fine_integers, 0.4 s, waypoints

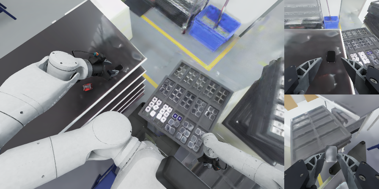R 188 -358 92, -28 -60 -75, -79 59 -17, 36. L 214 444 392, 64 -9 -76, -15 -99 -1, 54. Camera 93 144 939, 19 16 -97, 65 -76 0
18794,-35769,9176,10633,-22884,6130,3553,21395,44401,39158,29026,-2208,10695,5365

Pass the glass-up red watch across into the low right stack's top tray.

16321,-47813,1834,15923,-19349,6122,0,21404,44439,39189,29026,-2209,10695,5338
